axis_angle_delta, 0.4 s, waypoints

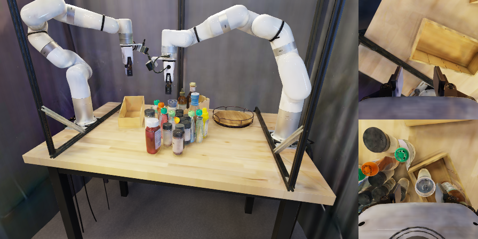R 65 61 202, -1 3 -100, 99 16 0, 64. L 215 344 258, 0 1 -100, -82 -57 0, 47. Camera -1010 -186 502, 91 16 -39, 17 -98 0

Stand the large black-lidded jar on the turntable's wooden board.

right position: -9.6 6.3 -0.7; rotation: 0.29 0.12 0.95 26.0; gripper: 7.0
left position: 0.0 0.0 0.0; gripper: 4.7
